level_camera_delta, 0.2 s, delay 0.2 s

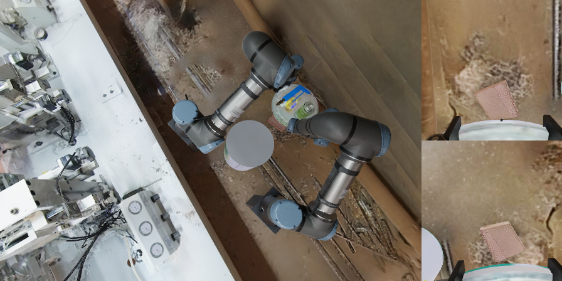R 447 1548 626, 2 100 -8, 87 2 50, 87. L 598 1548 388, -2 100 8, -86 2 -51, 88. Camera 1922, 0 98 19, 100 0 0

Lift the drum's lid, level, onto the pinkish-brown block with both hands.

R499609497498500500499 L498602519503500500500
